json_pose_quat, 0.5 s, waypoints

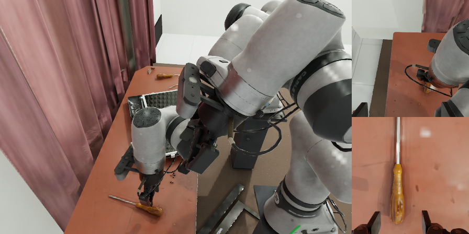R 446 283 80, 2 4 -100, -26 -96 -4, 54. L 351 368 413, 49 2 -87, 0 -100 -3, 89. Camera 349 691 811, 4 -74 -67, -100 -5 0
{"right": {"position": [0.446, 0.283, 0.080], "rotation": [0.021, -0.991, 0.133, -0.008], "gripper": 0.054}, "left": {"position": [0.351, 0.368, 0.413], "rotation": [0.013, -0.967, 0.005, -0.256], "gripper": 0.089}}

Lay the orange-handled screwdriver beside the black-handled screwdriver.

{"right": {"position": [0.445, 0.299, 0.071], "rotation": [0.006, -0.991, 0.134, -0.002]}}
